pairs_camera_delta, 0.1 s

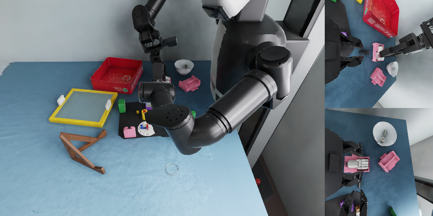R 16 -176 1155, 33 69 64, -9 70 -71, 57. L -13 -83 1079, 6 -8 99, 100 5 -5, 24. Camera 724, 0 -73 -68

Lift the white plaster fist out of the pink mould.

R: position x=+6 y=+10 z=+2 rotation rx=-0.8 ry=+0.1 rz=-0.3 grip=+1 | L: position x=+0 y=+0 z=+0
